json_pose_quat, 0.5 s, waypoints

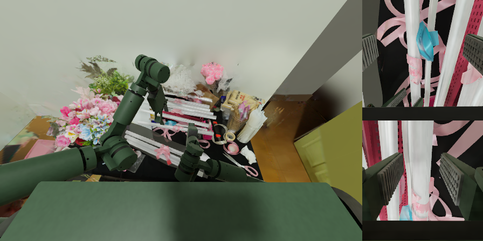R 506 -50 77, 69 -3 -73, -72 12 -68, 42. L 553 102 147, 11 -9 -99, 98 -18 12, 85. Base. Head 0 51. Camera 114 2 676, 62 0 -78, 0 -100 0
{"right": {"position": [0.506, -0.050, 0.077], "rotation": [0.269, -0.612, 0.699, -0.253], "gripper": 0.042}, "left": {"position": [0.553, 0.102, 0.147], "rotation": [0.071, 0.768, 0.636, 0.012], "gripper": 0.085}, "base": [0.000, 0.000, 0.000], "head": [0.000, 0.898]}

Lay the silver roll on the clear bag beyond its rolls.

{"right": {"position": [0.519, -0.052, 0.064], "rotation": [0.268, -0.611, 0.700, -0.253], "gripper": 0.000}, "left": {"rotation": [0.071, 0.768, 0.636, 0.011]}, "head": [0.000, 0.897]}
